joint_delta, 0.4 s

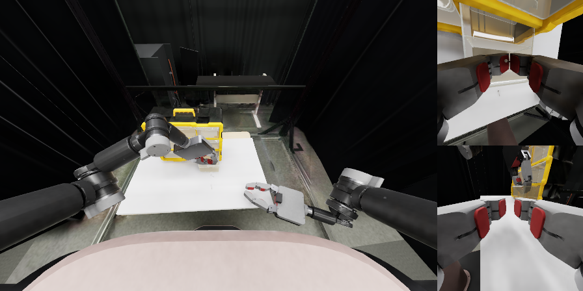R joints -49 86 28 47 -16 -124 27, 323 -145 56, 36 93 -4, 93 -36 0, 24. L joints -136 -100 153 -84 -34 85 -76, 479 26 72, 23 -39 -89, 0 -92 40, 9. Torso joints 26. Base. Camera 78 -1 681, 66 -1 -75, -1 -100 0

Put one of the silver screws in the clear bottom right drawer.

L513452473525545541521501 B500500500
